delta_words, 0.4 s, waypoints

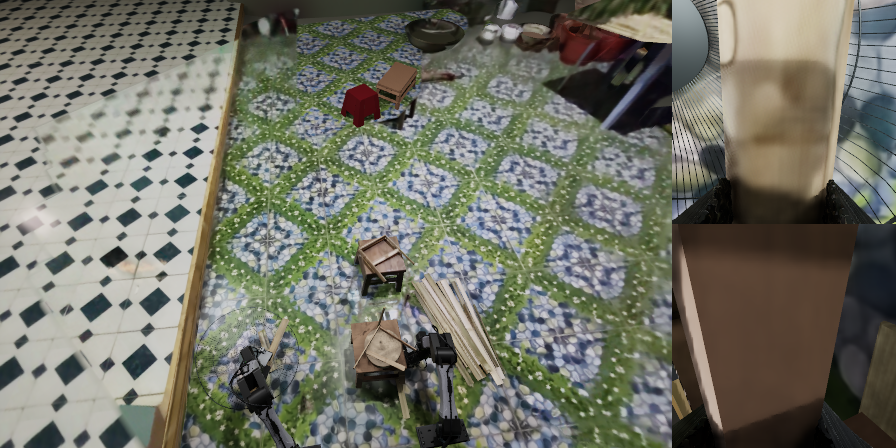R 327 1793 387, -74 63 -22, 65 76 1, 35. L -376 1741 346, 2 99 13, 95 2 -32, 43. Camera 1897, 0 81 59, 100 0 0

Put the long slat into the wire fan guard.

R left 13 up 18 tipnear 2 cw 3 tipleft 7 close 35 L left 56 down 11 away 20 tipnear 1 ccw 11 tipright 2 close 43
